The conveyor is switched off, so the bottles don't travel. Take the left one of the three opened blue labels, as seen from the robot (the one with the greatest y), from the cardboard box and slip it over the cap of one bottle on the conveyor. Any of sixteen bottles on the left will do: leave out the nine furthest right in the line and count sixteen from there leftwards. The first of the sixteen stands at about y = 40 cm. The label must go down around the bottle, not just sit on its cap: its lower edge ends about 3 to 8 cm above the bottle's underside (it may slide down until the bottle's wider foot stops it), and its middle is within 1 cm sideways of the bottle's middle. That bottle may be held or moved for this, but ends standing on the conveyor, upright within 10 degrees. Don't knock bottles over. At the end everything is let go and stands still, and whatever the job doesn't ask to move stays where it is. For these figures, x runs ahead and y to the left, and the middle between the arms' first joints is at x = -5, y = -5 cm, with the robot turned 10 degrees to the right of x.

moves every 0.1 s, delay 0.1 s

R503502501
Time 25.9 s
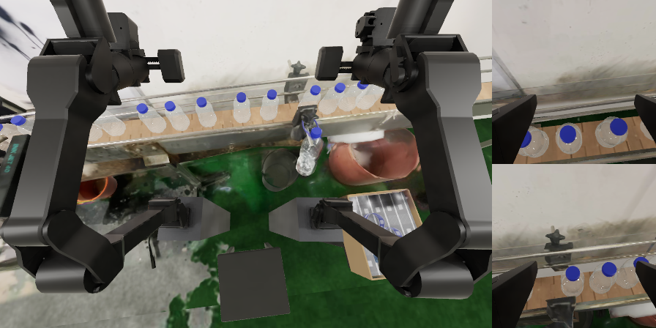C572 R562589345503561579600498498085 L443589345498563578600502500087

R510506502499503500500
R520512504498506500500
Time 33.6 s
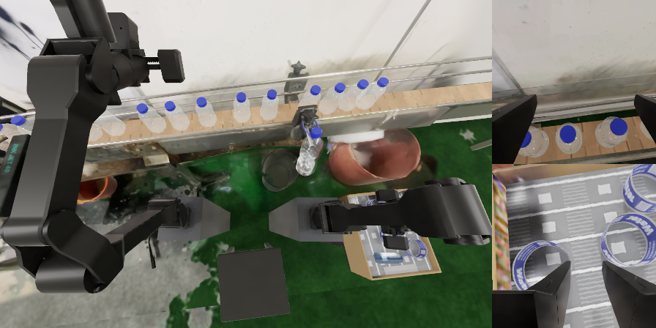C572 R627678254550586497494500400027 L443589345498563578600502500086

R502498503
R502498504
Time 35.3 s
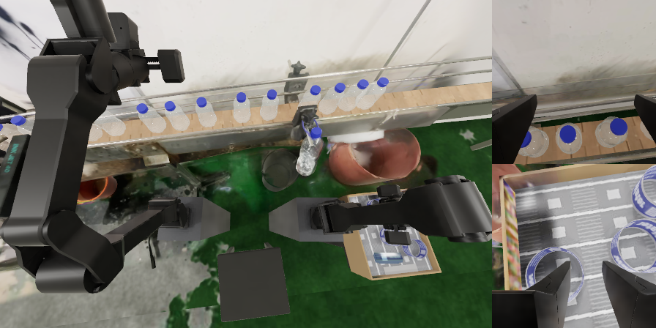C572 R629678257550586496494500400027 L443589345498563578600502500086

R499505500
R499505499
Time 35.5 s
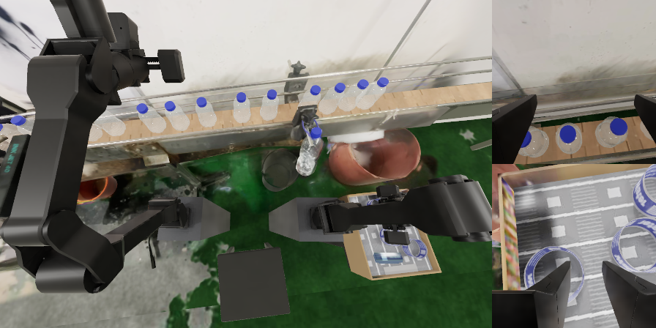C572 R629679257550586496494500400027 L443589345498563578600502500086

R499505500
R499505500
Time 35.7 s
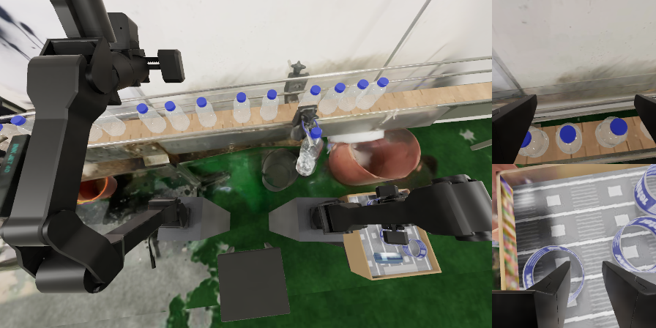C572 R629680257550586496494500400027 L443589345498563578600502500086

R499505500
R499505500
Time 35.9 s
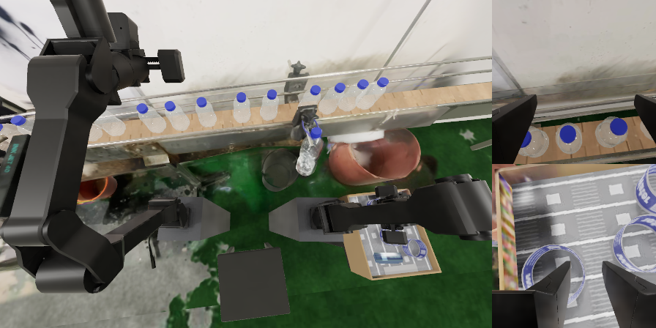C572 R629681257550586496494500400027 L443589345498563578600502500086

R500505500
R500505500
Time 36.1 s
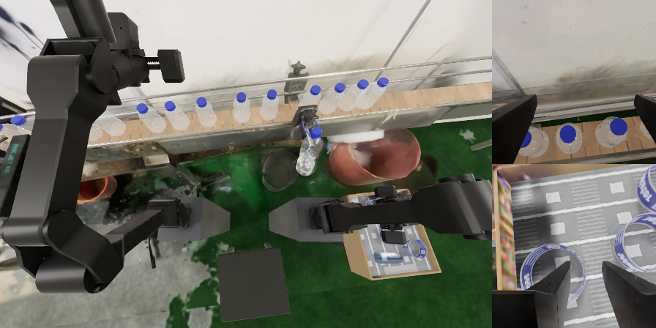C572 R629682257550586496494500400027 L443589345498563578600502500086

R499505500
R499504500
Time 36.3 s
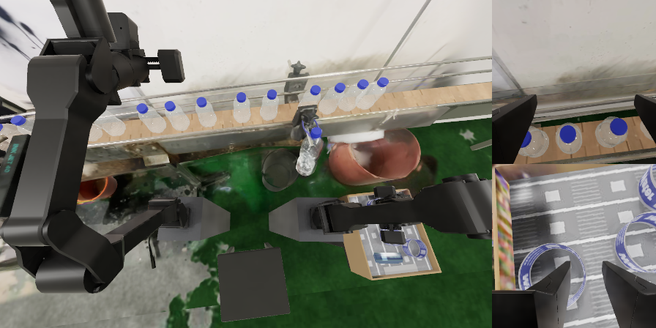C572 R629683257550586496494500400027 L443589345498563578600502500086

R499504500
R499504500
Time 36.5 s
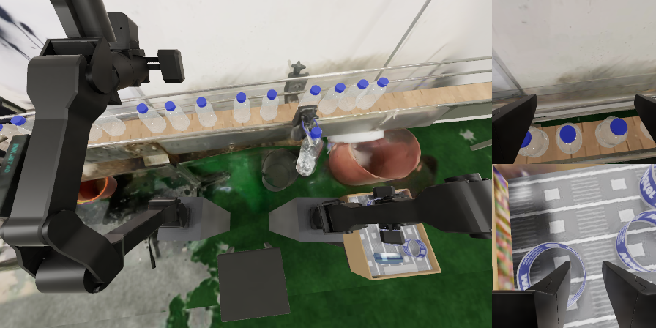C572 R629683257550586496494500400027 L443589345498563578600502500086

R500504499
R499505499
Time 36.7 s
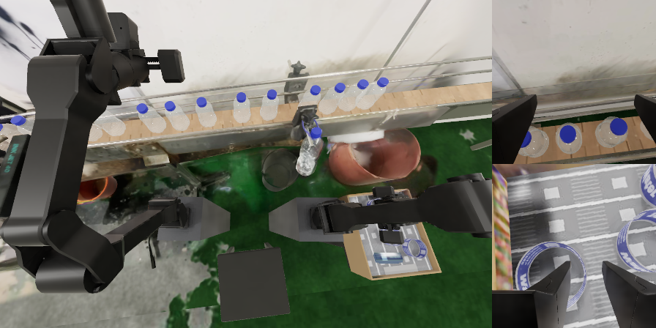C572 R629684257550586496494500400027 L443589345498563578600502500086

R500505500
R500505500
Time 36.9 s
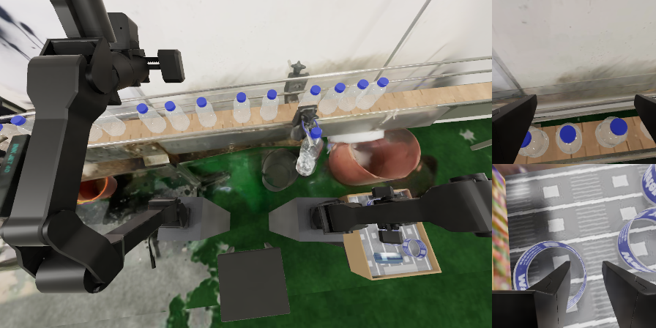C572 R629685257550586496493500400027 L443589345498563578600502500086

R500505500
R500505500
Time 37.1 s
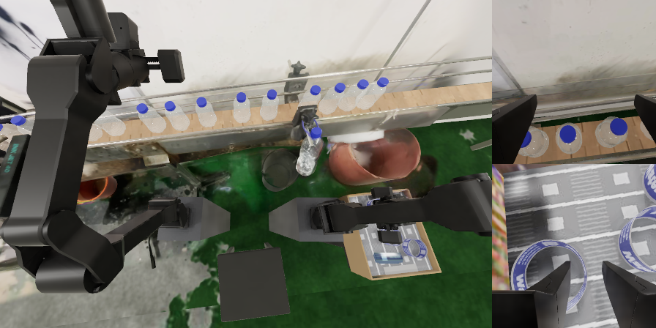C572 R629686257550586496493500400027 L443589345498563578600502500086

R499505500
R499504500
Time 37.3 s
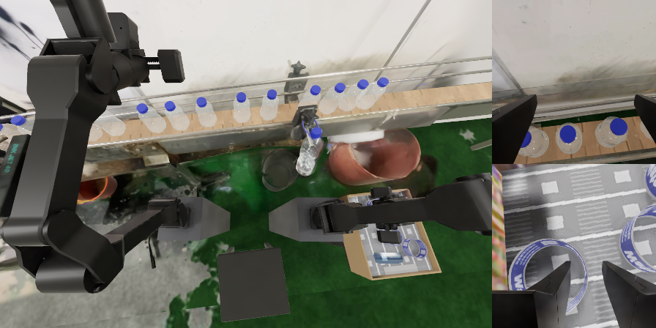C572 R629687257550586496493500400027 L443589345498563578600502500086

R499505499
R499505499
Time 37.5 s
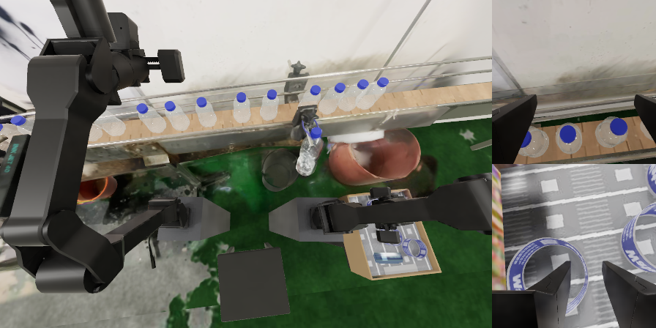C572 R629688257550586496494500400027 L443589345498563578600502500086

R499505500
R500502500
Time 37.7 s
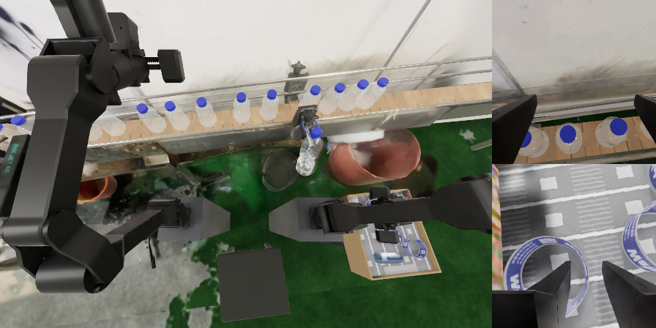C572 R629689257550586496493500400027 L443589345498563578600502500086

hold
hold
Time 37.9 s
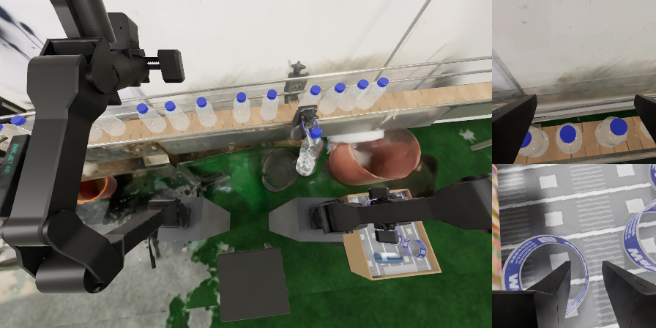C572 R629689257550586496493500400027 L443589345498563578600502500086

hold
R500500500500500500495
R500500500500499500495
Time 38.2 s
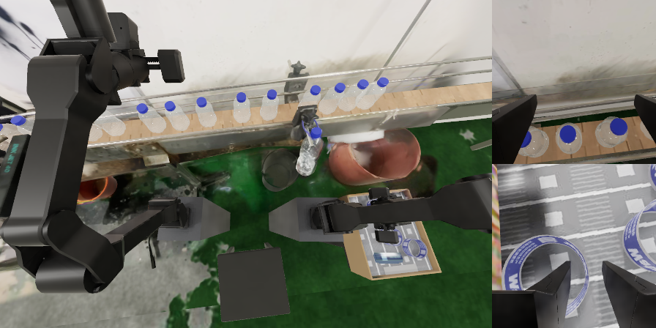C572 R629689257550586496493500400025 L443589345498563578600502500086

R500500500500499500492
R500500500500500500492
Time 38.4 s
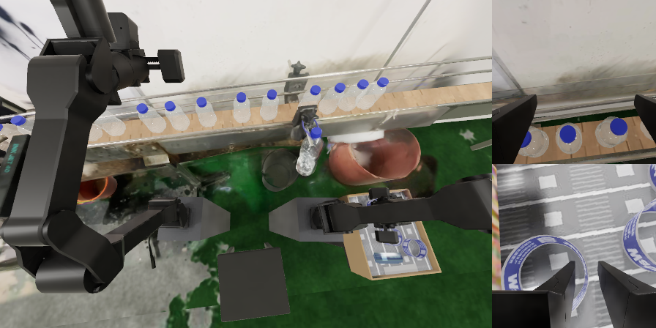C572 R629689257550586496493500400019 L443589345498563578600502500086

R500500501500500500492
R500500500500500500495
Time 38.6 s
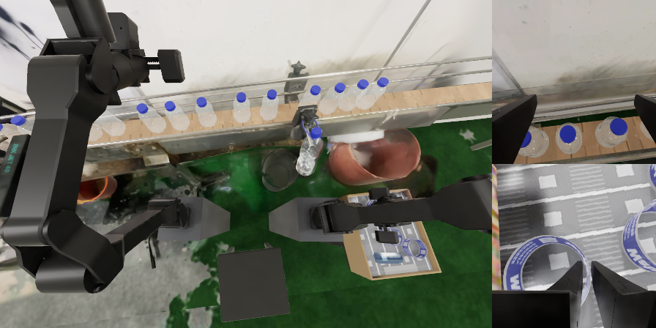C572 R629689257550586496494499400009 L443589345498563578600502500086

R500500500500500500495
R500500500500500500496
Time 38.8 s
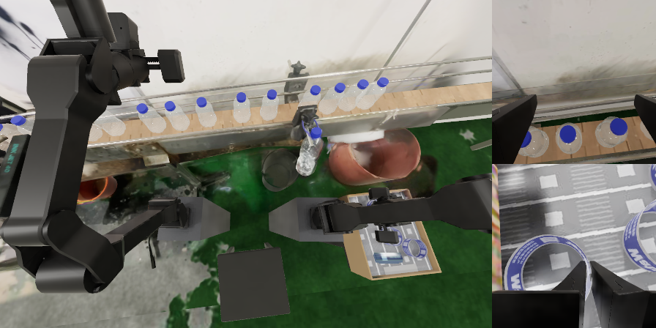C572 R629689257550586496494499400002 L443589345498563578600502500086

hold
hold
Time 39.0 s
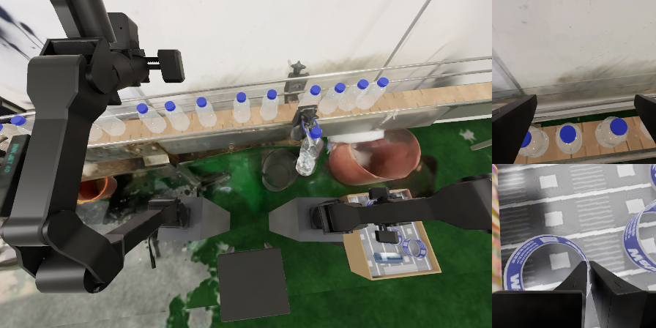C572 R629689257550586496494499400001 L443589345498563578600502500086

hold
R500492500500500500506
R500484500
R499468502500499500500
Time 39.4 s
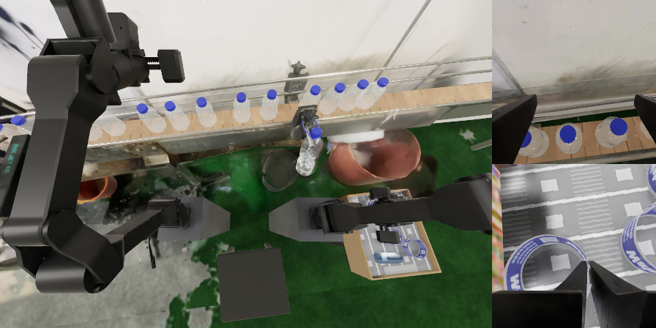C572 R629687257551586497494500400001 L443589345498563578600502500086

R499456504500498500500
R497450514500492500500
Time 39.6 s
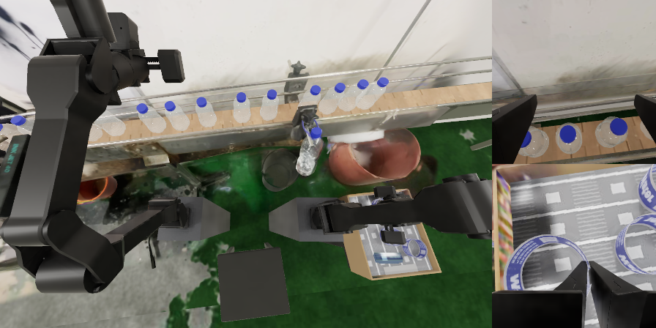C572 R629680257551586497494500400001 L443589345498563578600502500086

R495450523500486500500
R494450530500482500500
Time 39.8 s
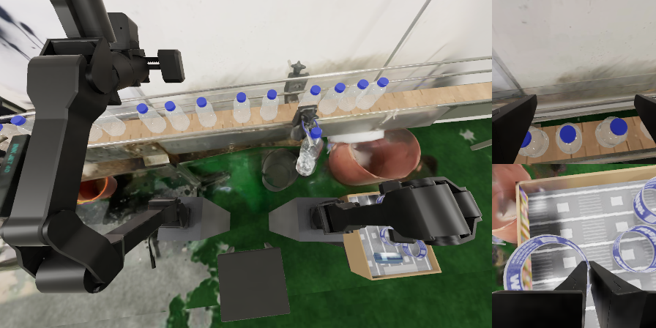C572 R628670260551586500500500400001 L443589345498563578600502500086

R493449533500480500500
R493451534500480500500
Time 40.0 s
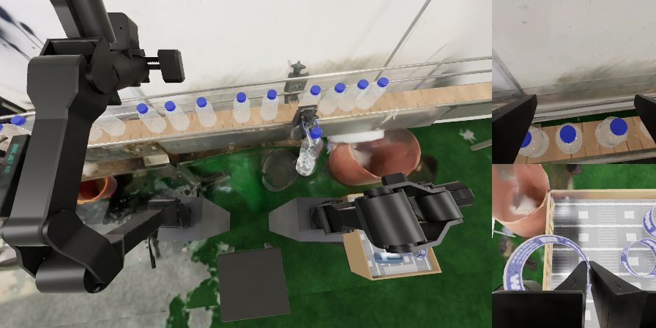C572 R627660267550586507514500401001 L443589345498563578600502500086

R493452533500481500500
R495464524500486499500
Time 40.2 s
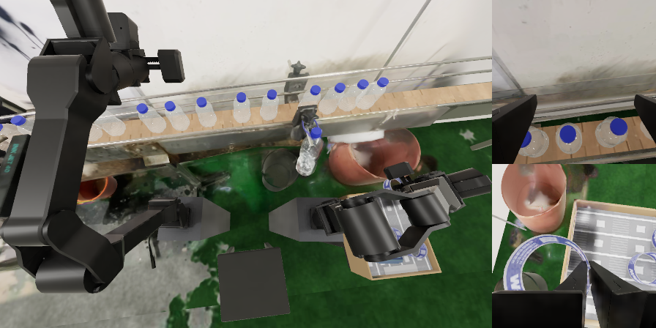C572 R626651273548586514527500404001 L443589345498563578600502500086

R496476516500490499500
R498490507500496500500
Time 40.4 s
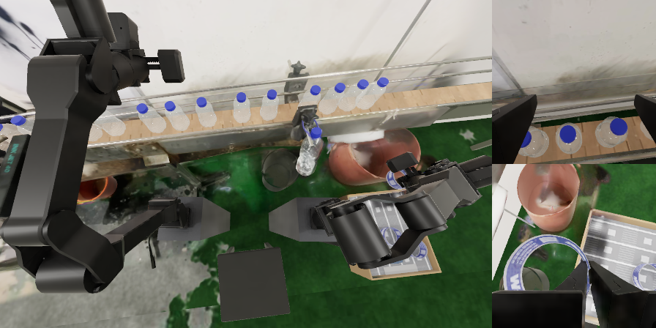C572 R625644278547586518536500407001 L443589345498563578600502500086

R500496503
hold
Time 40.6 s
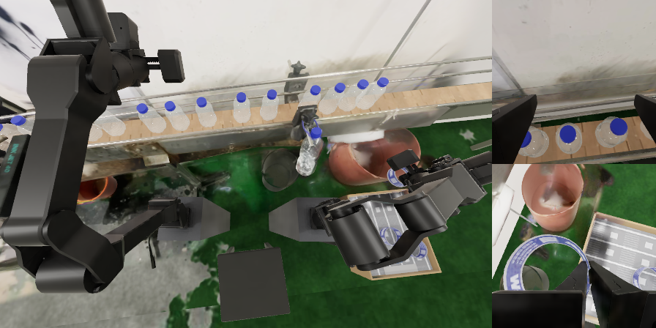C572 R625642279547586519539500408001 L443589345498563578600502500086

hold
hold
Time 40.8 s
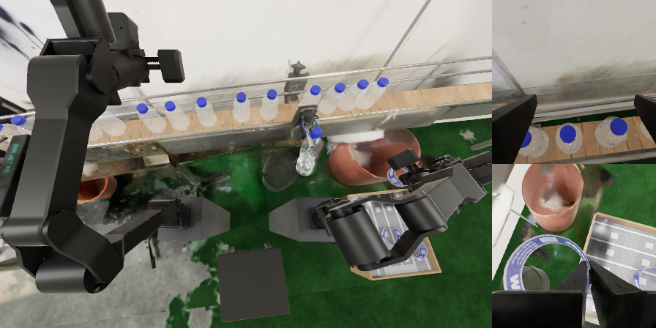C572 R625642279547586520538500408001 L443589345498563578600502500086

hold
R500499501500499500500
R499497507499495500500
R497494517498490500500
R494491526498485499500
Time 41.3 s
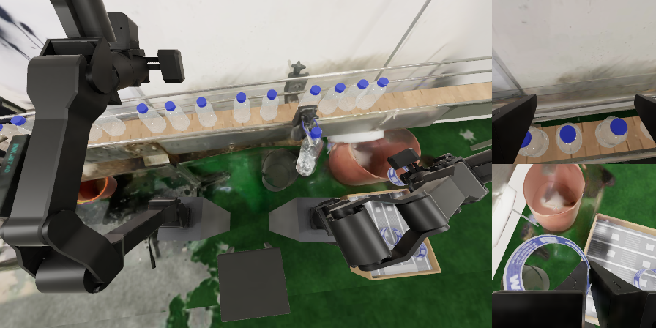C572 R625641281546586521542499409001 L443589345498563578600502500086

R490488533497481499500
R486485540497477499500
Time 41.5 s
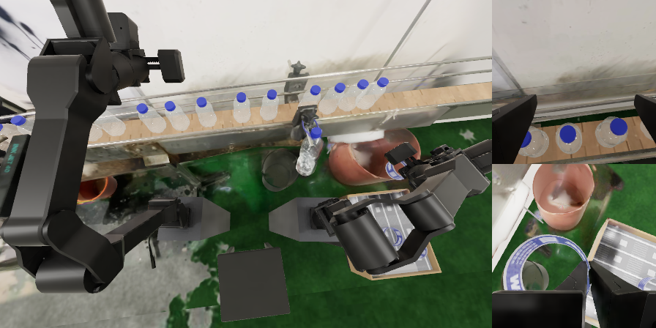C572 R624639287544586524552498414001 L443589345498563578600502500086

R481483545496474499500
R475481549496471498500
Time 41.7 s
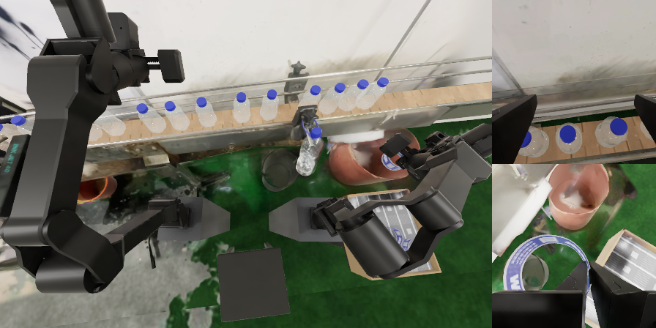C572 R621636295540587529565496424001 L443589345498563578600502500086

R467480552496467497500
R459478553496465496500
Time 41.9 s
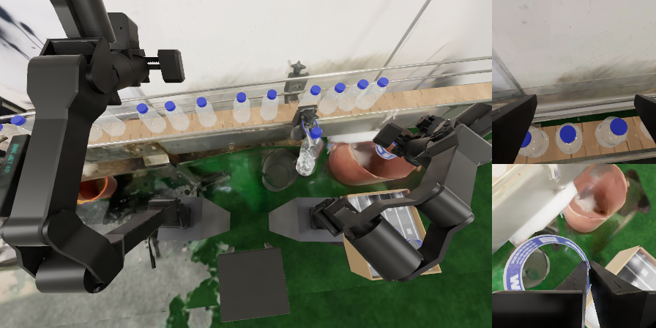C572 R616633305534587535580493440001 L443589345498563578600502500086

R451476552496463496500
R444476550496462496500
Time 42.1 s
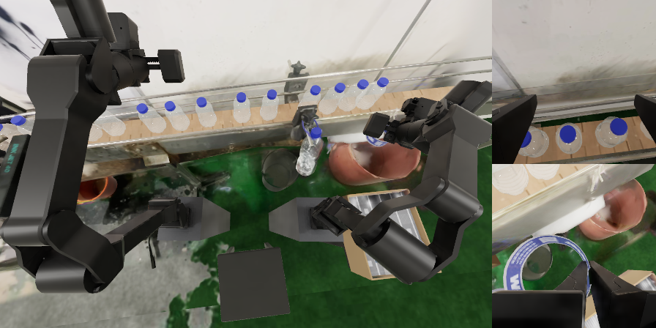C572 R607628316527587540592489462001 L443589345498563578600502500086

R436476545496460496500
R429475539497459495500
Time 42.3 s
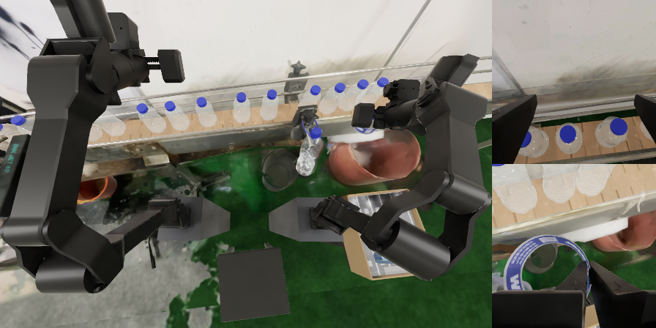C572 R596623326518588544598486489001 L443589345498563578600502500086

R425476531497459494500
R421476523498459494500
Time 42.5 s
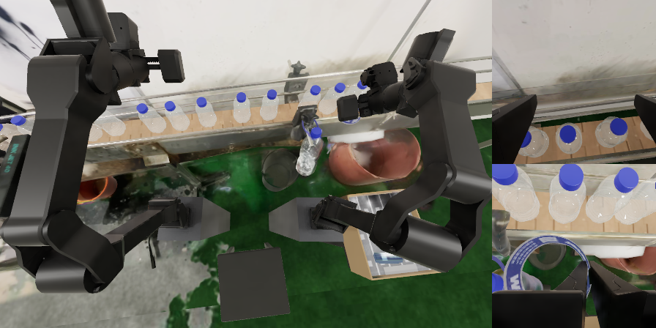C572 R582618334507589546597483517001 L443589345498563578600502500086

R419477515499460495500
R420478506499461495500
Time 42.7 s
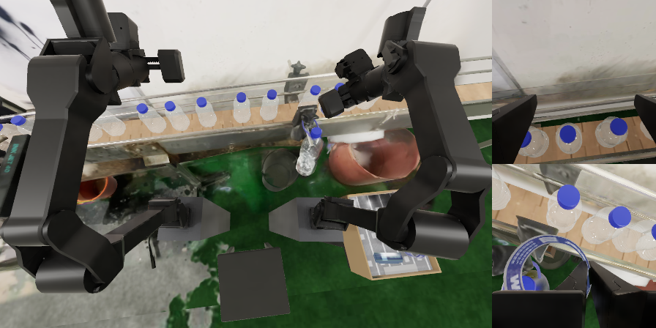C572 R566614338498589545587480544001 L443589345498563578600502500086

R422479498500462495500
R425480491500464495500
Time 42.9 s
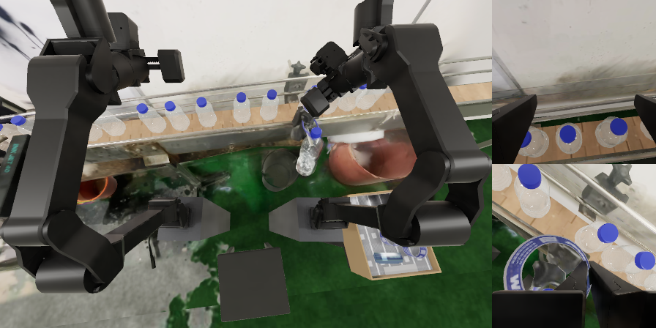C572 R550609339488589543572477566001 L443589345498563578600502500086

R430483485500466495500
R437484480501468496500
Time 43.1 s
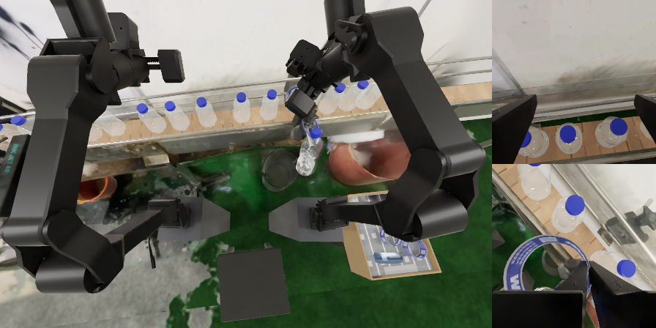C572 R535605337481590539552475582001 L443589345498563578600502500086

R445486477501471497500
R453487477501475497500
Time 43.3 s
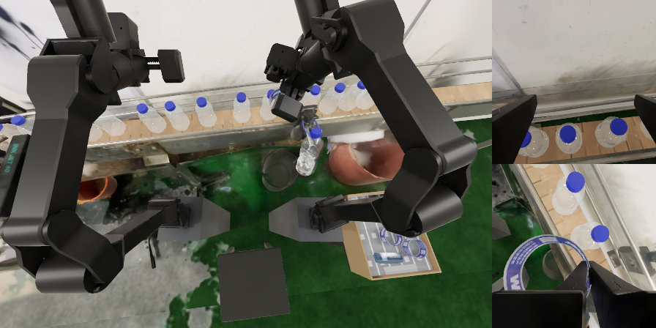C572 R522602333475590535532474591001 L443589345498563578600502500086

R461489478501479498500
R470492481501483498500
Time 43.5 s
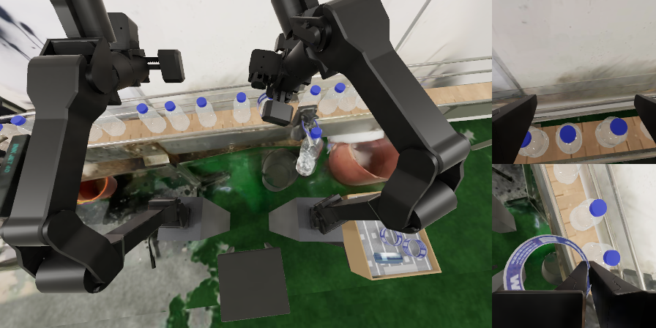C572 R513600329471591531516473595001 L443589345498563578600502500086

R479494486501488499500
R488497492501493499500
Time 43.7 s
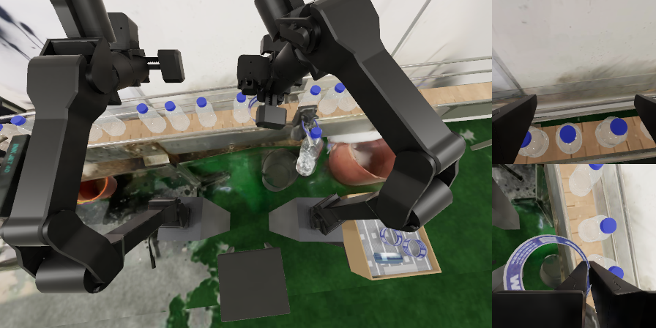C572 R508598325469591528506472596001 L443589345498563578600502500086

R496499497500497500500
hold
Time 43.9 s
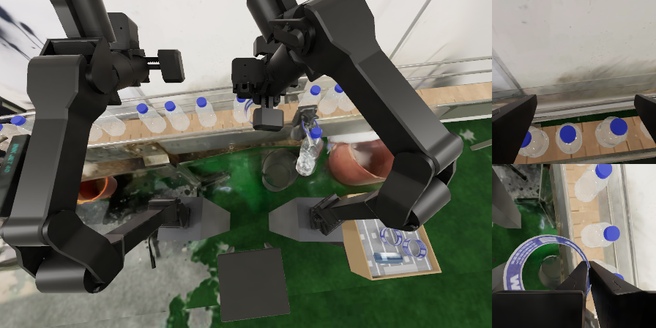C572 R506598324468591527502472596001 L443589345498563578600502500086

hold
hold
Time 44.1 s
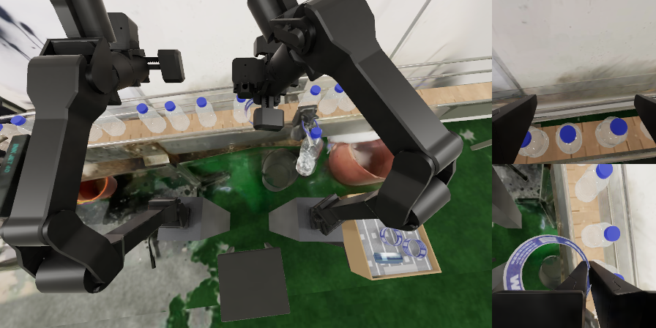C572 R506598324468591527502472596001 L443589345498563578600502500086

hold
L503501500501501500500
L510502501502503500500
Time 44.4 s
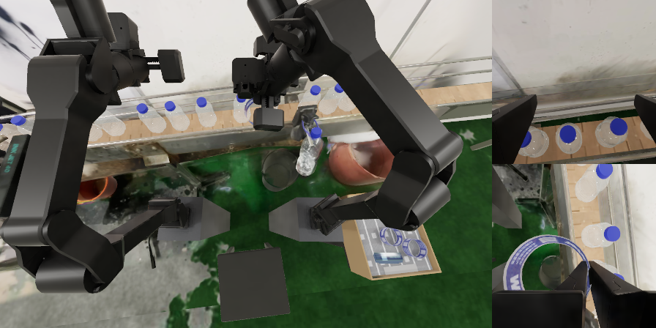C572 R506598324468591527502472596001 L443589345498563578600502500086

L520505501504507500500
L530507499507510500500
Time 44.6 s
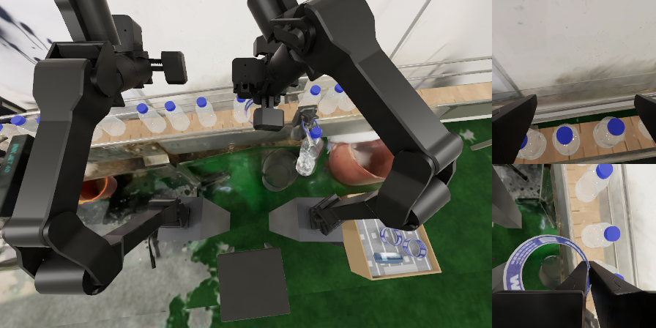C572 R506598324468591527502472596001 L446590345501561579600502497086

L539509497509513500500
L546511494511515500500
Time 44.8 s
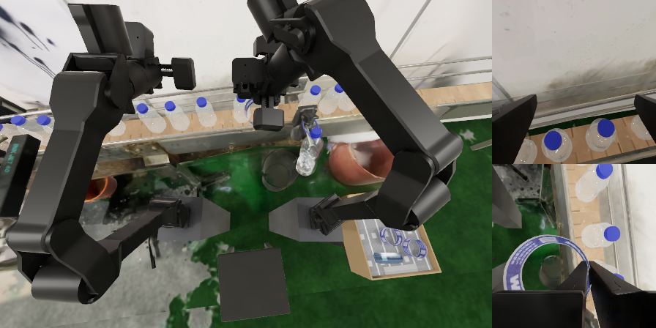C572 R506598324468591527502472596001 L452592344507557582599502490086

L550513489512516499500
L552515483512518498500
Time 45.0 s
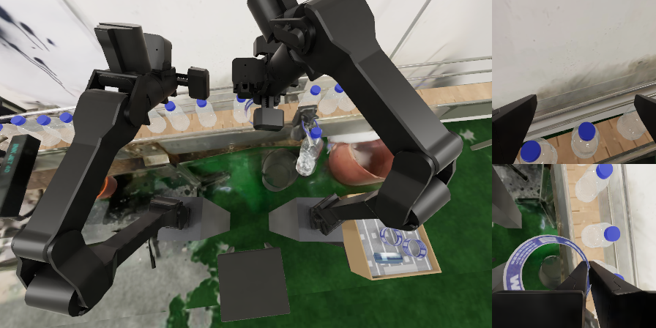C572 R506598324468591527502472596001 L462594343517551585598503479086

L552516478513519497500
L551517472513519496500
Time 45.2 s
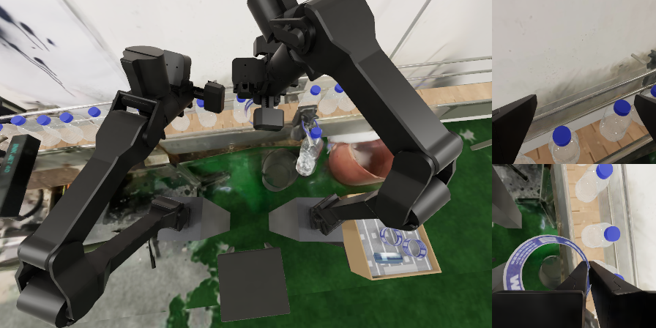C572 R506598324468591527502472596001 L473598339528543586594504467086

L548517467513519495500
L542517464512518495500
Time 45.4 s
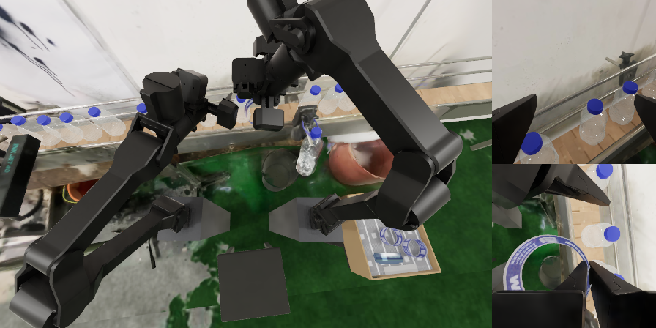C572 R506598324468591527502472596001 L483601333541534585589504455086

L535516462511517494500
L529514463510515494500
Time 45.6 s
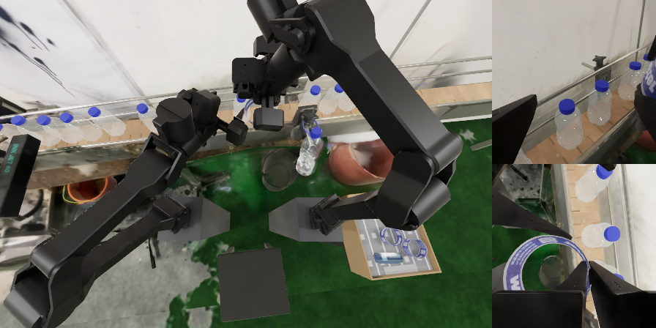C572 R506598324468591526501473596001 L490604326551525582584505446085

L525514464508515495500
R499498501501500500506 L520511468506513495500
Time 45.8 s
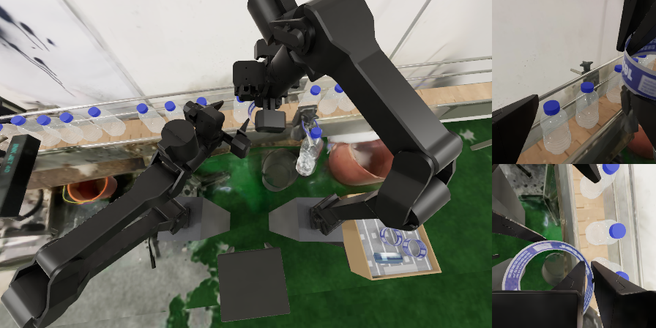C572 R507598324469592526501473596003 L495607319559518579579506439084

R497499500 L514507476505511496500
R501500499500500500506 L505504488503505498500
